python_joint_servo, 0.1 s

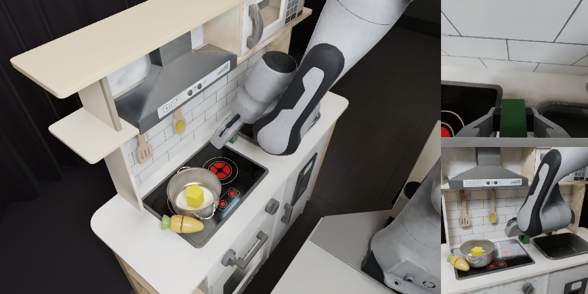R joints -2 12 4 -151 -6 187 48, 504 30 350, 41 4 -91, 8 -100 -1, 26. Camera 116 538 953, 44 -53 -72, -77 -63 -1
arm.servo_j([-0.036, 0.217, 0.067, -2.629, -0.104, 3.268, 0.835])
arm.gripper.move(0.026)

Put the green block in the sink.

arm.servo_j([-0.266, 0.124, 0.245, -2.663, -0.113, 3.198, 0.803])
arm.gripper.move(0.000)
